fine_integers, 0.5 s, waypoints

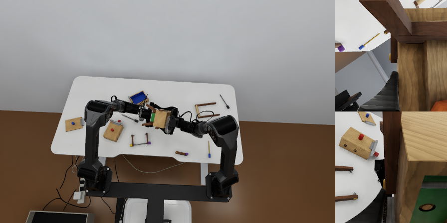R 322 2 226, 38 84 -38, 84 -15 52, 98. L 358 10 172, 5 -93 -36, 83 -16 53, 84. Camera -146 -27 1200, 47 0 -89, 5 -100 2
32219,168,22609,-15407,-18237,-15372,9821,35833,1011,17208,17331,9734,-6009,8403

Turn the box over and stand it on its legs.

32312,11,22336,-15479,-18328,-15436,9912,35769,1002,17215,17380,9734,-6054,4239
